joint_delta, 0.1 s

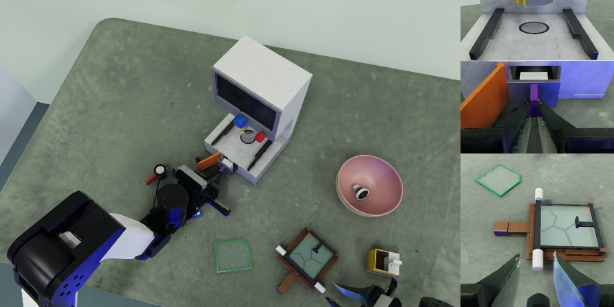R joints -4 65 19 -12 -50 -48, 227 -189 66, 37 73 -58, 87 -49 -7, 28. L joints -24 120 39 62 0 1, 438 106 29, 85 -39 -36, -42 -91 0, 6. Camera 159 7 787, 40 10 -91, 24 -97 -1

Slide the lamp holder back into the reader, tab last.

R500500500500500500499 L499508517488497500494
